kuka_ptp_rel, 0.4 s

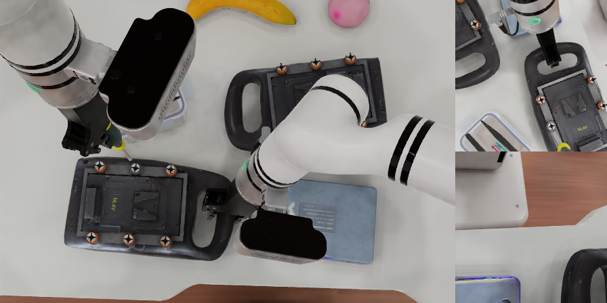R joints 63 117 -137 -56 -105 -60 56, 258 65 43, -13 35 -93, 9 93 34, 34. L joints -68 -73 119 91 93 104 -131, 314 179 263, -2 5 -100, -93 38 4, 19. Camera 139 9 800, 27 7 -96, 2 -100 -7

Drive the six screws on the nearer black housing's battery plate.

R: GRIP(0.0)
L: PTP_REL {A1 1.71, A2 0.25, A3 -0.46, A4 4.46, A5 -0.42, A6 0.00, A7 -6.59}
L: GRIP(0.0)
